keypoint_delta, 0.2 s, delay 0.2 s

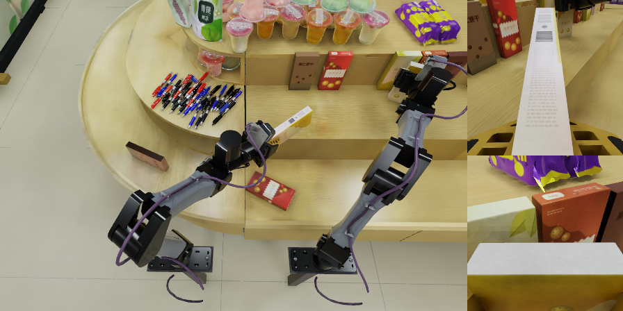R 601 669 696, 39 21 89, 91 1 -41, 75. L 109 700 471, 82 14 55, 55 3 -83, 19. Camera 944, -2 86 51, 100 2 0

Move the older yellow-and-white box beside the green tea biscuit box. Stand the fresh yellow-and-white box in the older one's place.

R500504501524502491488501503 L500493498491489515512490484
